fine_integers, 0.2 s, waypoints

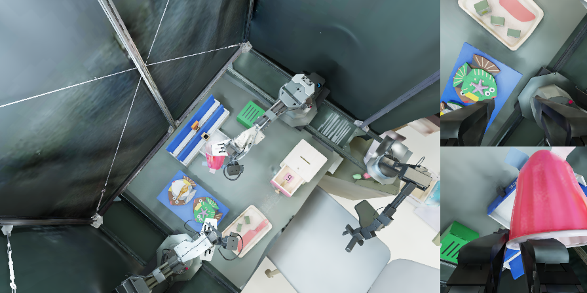R 133 -42 215, 26 0 -97, 67 72 18, 7. L -44 296 232, -1 0 -100, -51 86 0, 52. Camera -40 195 1511, 14 -17 -97, -78 -62 -1
13325,-4151,21541,10854,26854,1415,705,-4383,29580,23221,8284,-30248,-7,5178

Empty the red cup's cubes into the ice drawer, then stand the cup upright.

12052,-1531,19466,10798,27340,2166,362,-4378,29563,23246,8280,-30241,17,5228
